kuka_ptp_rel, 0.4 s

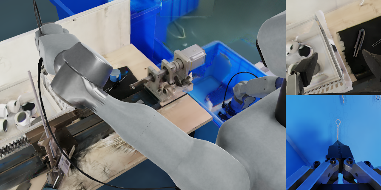R joints -20 50 -59 34 125 -38 7, 442 -422 -320, 6 16 -98, -50 -85 -17, 1. L joints -59 -66 121 -61 -130 38 7, 750 248 214, 47 -11 -88, -32 -95 -5, 74. Camera -205 541 1077, 56 -40 -72, -58 -81 0

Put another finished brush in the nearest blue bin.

R: PTP_REL {A1 0.98, A2 2.61, A3 -6.30, A4 -4.54, A5 2.98, A6 0.54, A7 -3.66}
R: GRIP(0.0)
L: GRIP(75.3)
